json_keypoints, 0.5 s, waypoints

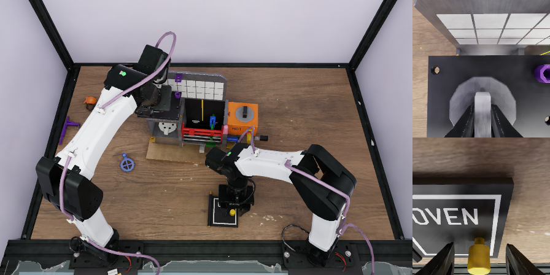R 123 -64 25, -34 1 -94, -5 -100 0, 41. L 371 161 259, 49 -4 -87, -8 -100 0, 12. Camera -178 25 979, 51 -1 -86, 0 -100 1
{"right": {"points": [163.4, -65.9, 138.3, 124.7, -33.9, 25.2, 121.5, -94.8, 25.4]}, "left": {"points": [312.3, 165.8, 364.0, 369.4, 145.1, 259.2, 371.9, 177.4, 259.2]}}

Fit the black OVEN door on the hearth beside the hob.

{"right": {"points": [164.2, -64.4, 149.6, 125.5, -52.0, 36.2, 124.5, -72.0, 36.1]}, "left": {"points": [312.5, 165.8, 363.5, 370.1, 151.2, 258.7, 371.6, 171.1, 258.7]}}
